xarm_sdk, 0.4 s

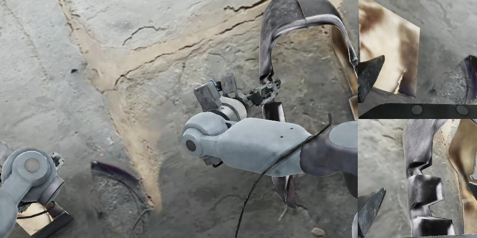R 551 -257 101, 48 -62 -62, -5 -72 69, 101. L 402 304 141, 16 14 -98, 69 -73 0, 101. Camera 102 38 1428, 29 -5 -95, -18 -98 0
right.set_servo_cartesian([551.2, -256.8, 101.3, 131.7, -22.0, 19.2])
right.set_gripper_position(850)
left.set_servo_cartesian([402.1, 303.8, 140.9, 179.9, -12.3, 43.5])
left.set_gripper_position(850)

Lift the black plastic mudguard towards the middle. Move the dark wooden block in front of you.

right.set_servo_cartesian([554.4, -262.8, 96.7, 131.6, -21.9, 19.1])
right.set_gripper_position(796)
left.set_servo_cartesian([356.4, 327.2, 131.5, 180.1, -12.1, 39.9])
